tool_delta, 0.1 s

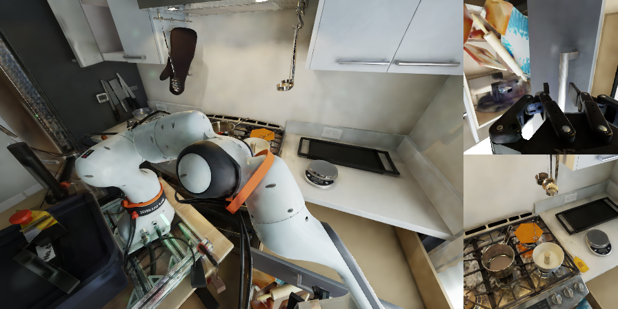R 266 723 168, 29 70 65, 28 -71 64, 37. Camera 648, -1 59 81, 100 2 0

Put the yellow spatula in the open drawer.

R505532458501503499499
